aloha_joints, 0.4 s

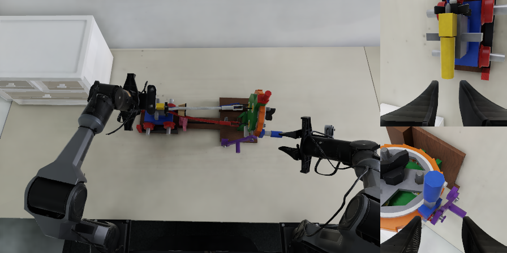R joints -26 87 -36 62 62 6, 277 -243 147, 37 67 -64, -84 -5 -54, 37. L joints -12 94 -73 -4 51 85, 382 207 188, 36 -11 -92, -93 4 -37, 18. Camera -11 4 989, 37 5 -93, 2 -100 -4
[-0.204, 1.646, -1.278, -0.065, 0.890, 1.491, 0.19, -0.458, 1.516, -0.637, 1.080, 1.087, 0.106, 0.38]

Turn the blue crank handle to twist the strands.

[-0.205, 1.646, -1.278, -0.065, 0.888, 1.491, 0.18, -0.497, 1.581, -0.656, 1.120, 1.085, 0.126, 0.39]
